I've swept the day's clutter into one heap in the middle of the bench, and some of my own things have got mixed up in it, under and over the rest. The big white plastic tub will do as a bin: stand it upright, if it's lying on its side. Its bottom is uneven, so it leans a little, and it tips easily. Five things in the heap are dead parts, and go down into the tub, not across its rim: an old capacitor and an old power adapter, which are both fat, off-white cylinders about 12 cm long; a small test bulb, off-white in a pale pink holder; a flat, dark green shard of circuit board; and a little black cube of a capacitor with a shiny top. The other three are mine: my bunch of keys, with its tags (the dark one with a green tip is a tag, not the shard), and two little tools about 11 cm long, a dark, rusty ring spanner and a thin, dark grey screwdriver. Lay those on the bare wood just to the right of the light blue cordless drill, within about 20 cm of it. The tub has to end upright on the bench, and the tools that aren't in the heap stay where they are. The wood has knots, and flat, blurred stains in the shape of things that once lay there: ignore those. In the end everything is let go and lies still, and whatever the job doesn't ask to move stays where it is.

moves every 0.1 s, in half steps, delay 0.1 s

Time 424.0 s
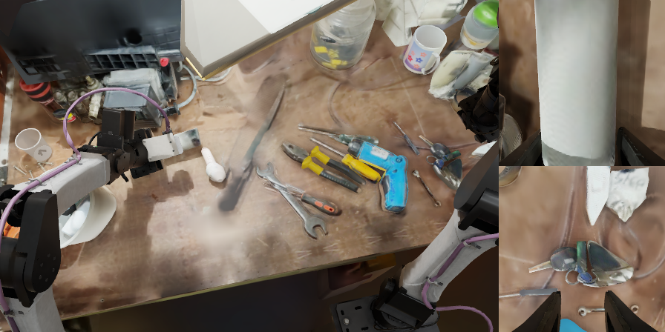C563 R627684359522597510536502407030 L443711366522583551529544415047

L490350463
L491360465506500499490
L493390466
L492440470
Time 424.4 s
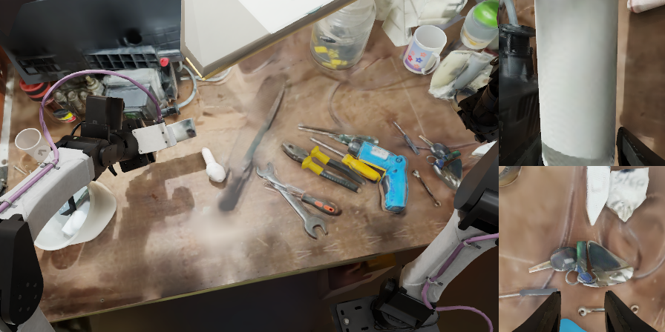C563 R627684359522597510536502407030 L442691364523580555529548417047

L493474474
L494484480
L494480489
L495476493
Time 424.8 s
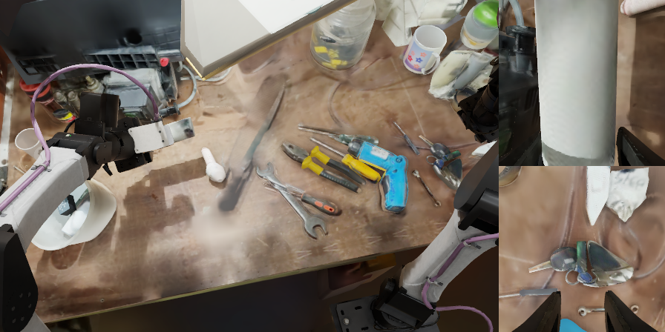C563 R627684359522597510536502407030 L442691361522583552529545416047

L497474495
L497474495
L498476498
L498482500
